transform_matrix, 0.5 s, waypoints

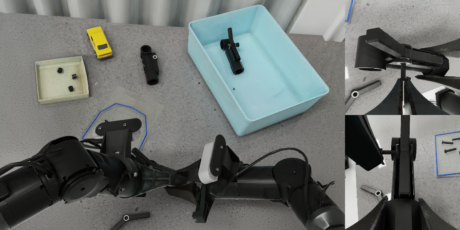R 208 -82 101, 15 84 -52, 92 -31 -23, 30. L 196 -19 137, 20 -46 -86, -13 -89 44, 0. Camera 0 -3 714, 50 -10 -86, -2 -99 11
right matrix: 0.357 0.922 0.152 0.208 0.446 -0.311 0.839 -0.082 0.821 -0.232 -0.522 0.101; gripper: 0.030
left matrix: 0.971 -0.126 0.205 0.196 -0.019 -0.888 -0.459 -0.019 0.240 0.441 -0.865 0.137; gripper: 0.000

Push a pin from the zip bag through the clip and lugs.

right matrix: 0.353 0.927 0.129 0.206 0.448 -0.288 0.846 -0.081 0.822 -0.240 -0.517 0.101; gripper: 0.000
left matrix: 0.968 -0.124 0.218 0.217 -0.010 -0.888 -0.461 -0.023 0.250 0.444 -0.860 0.134
